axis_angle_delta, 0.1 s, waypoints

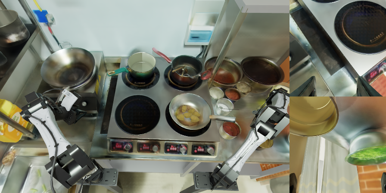R 309 -714 184, -37 -46 -81, 76 -65 2, 97. L 247 370 407, 57 -42 -71, -58 -81 1, 47. Camera -131 45 1083, 57 3 -82, 4 -100 -1

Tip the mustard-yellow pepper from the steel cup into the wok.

right position: -0.2 0.1 -0.8; rotation: 0.54 0.74 0.40 0.8; gripper: 9.8
left position: 0.0 0.0 0.0; rotation: 0.86 0.02 0.51 0.4; gripper: 4.7
